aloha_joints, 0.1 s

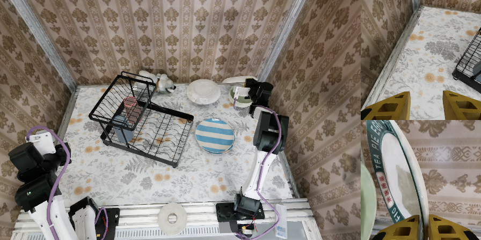R joints -18 128 84 35 -23 -93, 619 -436 161, 98 10 -14, 15 -1 99, 6. L joints 32 34 54 -54 12 8, 197 385 270, 80 25 -55, 30 -95 0, 30. Camera -136 -34 924, 56 -3 -83, -4 -100 1
[0.560, 0.585, 0.945, -0.943, 0.206, 0.138, 0.31, -0.309, 2.229, 1.470, 0.615, -0.407, -1.620, 0.06]

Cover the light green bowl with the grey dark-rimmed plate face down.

[0.560, 0.585, 0.945, -0.943, 0.206, 0.138, 0.31, -0.314, 2.160, 1.423, 0.713, -0.392, -1.606, 0.00]
